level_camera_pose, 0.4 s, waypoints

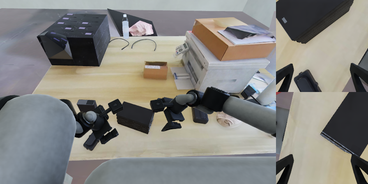R 99 505 323, -49 87 -4, -23 -9 97, 89. L -110 505 293, 37 87 34, 55 10 -83, 89. Base. Camera 621, 0 72 70, 100 0 0
R525626331451587496477491597089 L473626323537587534555510417089 B500500500

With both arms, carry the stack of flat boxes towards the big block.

R525626331451587496477491597090 B520501501
